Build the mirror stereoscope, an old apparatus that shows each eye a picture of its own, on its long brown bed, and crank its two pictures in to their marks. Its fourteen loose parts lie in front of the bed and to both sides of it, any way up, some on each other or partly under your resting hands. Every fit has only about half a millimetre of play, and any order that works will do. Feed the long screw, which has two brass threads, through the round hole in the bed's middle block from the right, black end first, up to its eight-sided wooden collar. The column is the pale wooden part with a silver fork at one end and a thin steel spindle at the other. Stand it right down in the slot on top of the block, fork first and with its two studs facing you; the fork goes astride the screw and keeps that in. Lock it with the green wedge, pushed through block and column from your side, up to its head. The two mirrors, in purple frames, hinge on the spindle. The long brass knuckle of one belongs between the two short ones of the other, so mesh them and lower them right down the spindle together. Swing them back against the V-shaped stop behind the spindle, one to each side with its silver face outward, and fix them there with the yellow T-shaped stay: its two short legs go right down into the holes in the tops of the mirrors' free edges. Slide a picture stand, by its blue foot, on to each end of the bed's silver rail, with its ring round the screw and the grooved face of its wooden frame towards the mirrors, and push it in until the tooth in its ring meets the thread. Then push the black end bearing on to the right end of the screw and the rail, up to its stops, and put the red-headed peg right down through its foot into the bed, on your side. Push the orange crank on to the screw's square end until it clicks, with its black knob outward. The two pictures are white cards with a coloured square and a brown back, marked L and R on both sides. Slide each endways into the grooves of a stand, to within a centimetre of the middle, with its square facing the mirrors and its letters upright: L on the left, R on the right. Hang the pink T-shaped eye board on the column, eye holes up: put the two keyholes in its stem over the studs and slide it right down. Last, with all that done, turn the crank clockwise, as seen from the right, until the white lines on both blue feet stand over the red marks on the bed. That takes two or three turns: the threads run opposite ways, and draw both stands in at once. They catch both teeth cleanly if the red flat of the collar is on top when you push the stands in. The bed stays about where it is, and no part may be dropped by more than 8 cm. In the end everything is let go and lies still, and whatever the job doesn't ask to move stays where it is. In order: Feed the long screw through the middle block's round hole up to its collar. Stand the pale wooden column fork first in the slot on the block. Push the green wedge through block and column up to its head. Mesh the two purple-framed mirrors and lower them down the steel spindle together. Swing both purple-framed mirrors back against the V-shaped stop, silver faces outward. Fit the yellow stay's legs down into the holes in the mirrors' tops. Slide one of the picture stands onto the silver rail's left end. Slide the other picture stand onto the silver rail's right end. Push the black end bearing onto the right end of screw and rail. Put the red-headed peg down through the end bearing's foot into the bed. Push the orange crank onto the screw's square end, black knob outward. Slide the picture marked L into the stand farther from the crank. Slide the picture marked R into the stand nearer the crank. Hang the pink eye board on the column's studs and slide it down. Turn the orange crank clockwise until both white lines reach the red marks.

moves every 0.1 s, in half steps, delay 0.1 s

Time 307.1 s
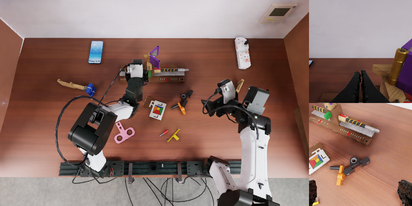C572 R561677315456564563585508552088 L481683362500509600600500500000

R484486557507492500460 L546486492497500493500
R482482570506490502460 L555480493498498492500
R474474579509488501460 L561468488501496488500
R471466586514488500464 L561468481500494486500
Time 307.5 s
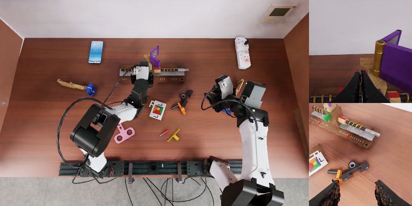C572 R560678322453563562583507555027 L488684359502513599600502498000

R464466589516486501485 L568474471499492487500
R475474563512492501500 L544474484502492487500
R474478557512492501500 L542482485499490490500
R469478561514490500500 L547494481494492494500
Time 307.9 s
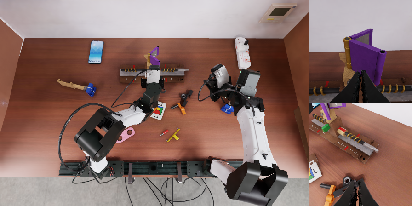C572 R556676333449559563579503561000 L499683354502515599600501498000

R463480574514486500500 L564500473492492494500
R472484553509490501500 L547496483496494492500
R464484558511490502500 L529496514497494491500
R453480570515488503500 L517504543494494494500
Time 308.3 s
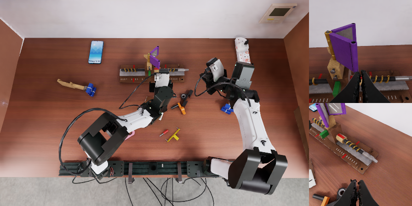C572 R552676341447557563576500565000 L508683349502519598600502498000

R443482582517484504500 L523510556492496497500
R437490580514484504500 L518518560492496497500
R432492577514484504500 L507522562494498498500
R428492575513484506500 L501520563496498495500
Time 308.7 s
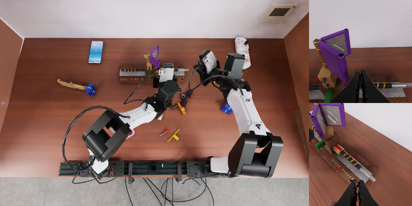C572 R545676352442552563571495570000 L512682354500521598600502499000

R427496569513484506500 L499522548
R430498561513486506500 L501524532
R434498552510488507500 L503524521
R444496544508488506500 L503522521
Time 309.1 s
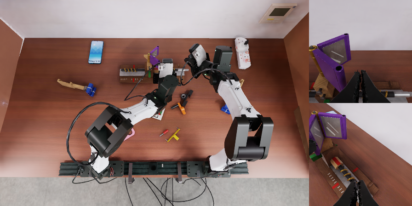C572 R535678361437547562566491575000 L512681359500521598600501500000

R458492534506492506500 L501522520
R463490530507492504500 L501524520
R462490528507492504500 L500522514
R459490528507492504500 L499512509
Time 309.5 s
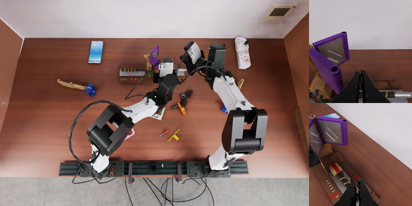C572 R531679365435545560564490577000 L512683360500522598600501500000

R462494525506492506500 L499502504
R466492523506494506500 L501496503
R467492521504494505500
R467492521505494503500
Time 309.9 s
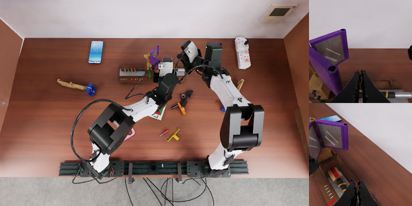C572 R528680367433544560562489578000 L512684361500523597600500500000

R467490521505494503500
R471492519505494503500
R476490518505496503500
R480488516505496503500
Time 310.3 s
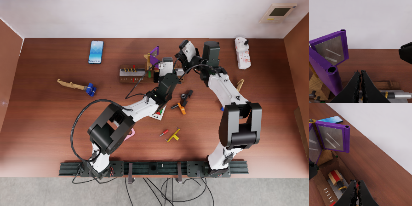C572 R526681368432543559561488578000 L512684361500523597600500500000

R481488514502496504500
R481488514
R481488514
R483494508
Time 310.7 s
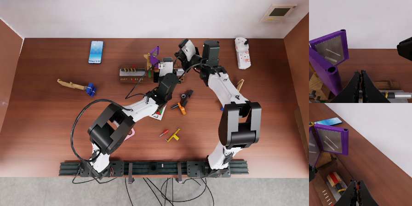C572 R525680370431542559561488579000 L512684361500523597600500500000

R489498502
R496498502
hold
hold
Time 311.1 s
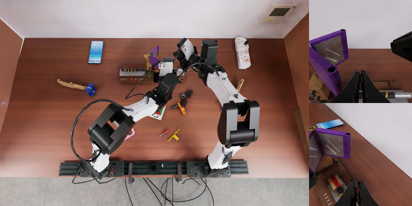C572 R523679370430542558560489579000 L512684361500523597600500500000

L488494492
L477486487503500499500
L471486486
L470484484
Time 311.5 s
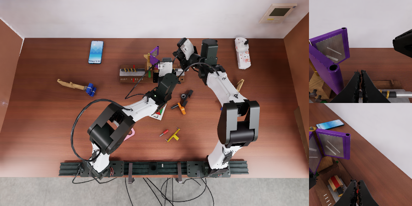C572 R523679370430541558560489579000 L511686361500524597600500500000

L471468486505502496500
L472462484508502496500
L469464482507502497500
L467470481
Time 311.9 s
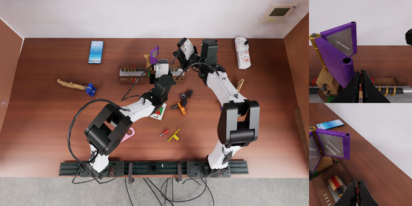C572 R523679370430541558560489579000 L507687360500524597600500500000

L463472480
L463470480506500499500
L466470479506500499500
L466470479506500499500
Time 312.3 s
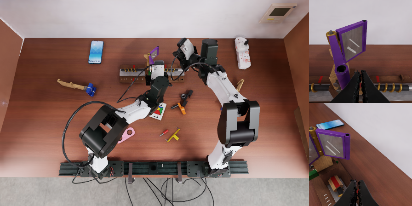C572 R523679370430541558560489579000 L503687358500525597600500500000

L466472479506502499500
L465474481506502499500
L465474484506502499500
L468474483507502500500
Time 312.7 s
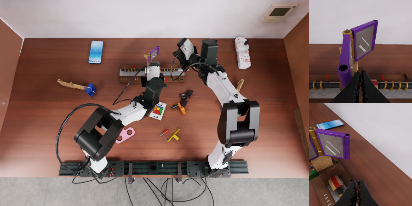C572 R523679370430541558560489579000 L498686356500525597600499501000

L471474486507502500500
L473476487
L475476488
L475476488
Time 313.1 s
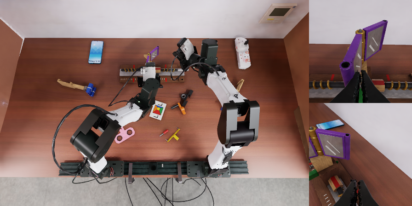C572 R523679370430541558560489579000 L494686356499524597600499501000

L482474488
L490478493
L498482496503502502500
L500486500
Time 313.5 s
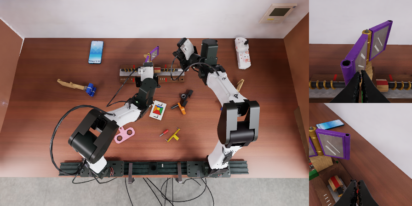C572 R523679370430541558560489579000 L492686356500524597600499501000

L500486500
L500486500
L500486500
L500486500
L500486500
L500486500
L500486500
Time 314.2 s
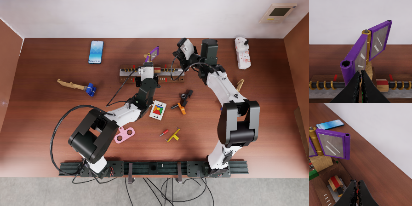C572 R523679370430541558560489579000 L492686356500524597600500500000

L498486499
L498488499
L498488499
L500488500
